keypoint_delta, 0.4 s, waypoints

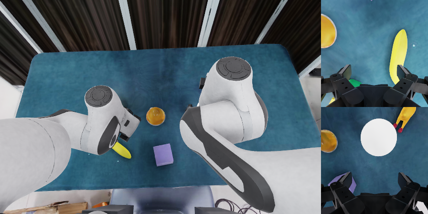R 143 670 234, 1 100 0, 98 -1 -18, 85. L -170 781 236, -1 100 2, -50 1 -87, 85. Camera 871, -2 92 40, 100 2 0

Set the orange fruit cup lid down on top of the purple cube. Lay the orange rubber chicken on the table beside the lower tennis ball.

R582480582502500526494501472 L557497540496499495510501498
